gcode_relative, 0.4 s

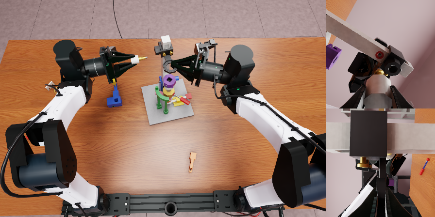R 403 -12 302, 28 96 -3, -1 -3 -100, 8. L 433 122 287, 22 -98 -1, 52 11 84, 24. Camera 58 35 795, 37 -1 -93, -2 -100 1

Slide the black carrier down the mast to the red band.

T1 G91 G1 X-0.2 Y-0.1 Z-4.8 A0.0 B0.6 C-0.2 S0.0
T2 G91 G1 X0.0 Y0.0 Z0.0 A0.0 B0.0 C0.0 S0.0
